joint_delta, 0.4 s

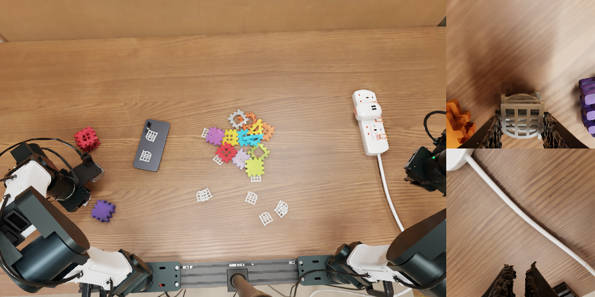R joints -42 90 71 -71 0 -1, 202 -427 144, -1 1 -100, -67 -75 0, 6. L joints 39 100 54 -44 0 82, 216 428 30, -1 0 -100, -68 -73 0, 27. Camera 33 32 908, 33 0 -94, -4 -100 -1

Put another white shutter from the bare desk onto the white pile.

R500500500500500500499 L507500502499503494495
